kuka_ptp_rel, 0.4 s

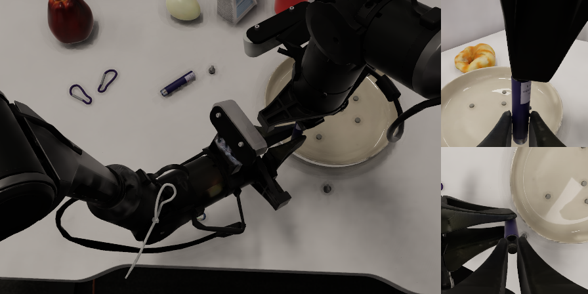R joints 40 100 -77 -1 64 5, 285 -80 163, 8 6 -99, 57 -82 0, 7. L joints -56 119 -39 0 -62 2, 283 -69 106, 58 -77 -25, -80 -60 0, 12. Camera -9 -8 715, 41 5 -91, 7 -100 -2

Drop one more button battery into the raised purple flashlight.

R: PTP_REL {A1 0.07, A2 0.18, A3 -0.23, A4 -0.09, A5 0.02, A6 0.11}
R: GRIP(0.0)
L: GRIP(0.0)
